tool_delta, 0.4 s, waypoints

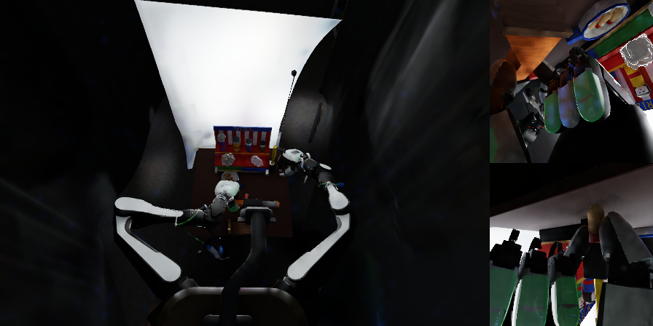R 184 1099 650, -86 42 -28, 31 1 -95, 13, tips 47 91 66, 47 53 70, 21 76 6, 35 74 -11, 48 72 -25. L -28 1059 463, 65 76 -4, 5 1 100, 20, tips 31 -93 72, 31 -46 74, 20 -73 13, 36 -71 1, 49 -73 -16. Camera 1123, 1 84 54, 100 -1 0

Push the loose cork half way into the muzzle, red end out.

R511502482503505503487 L500500500500500500480t500500500i500500500
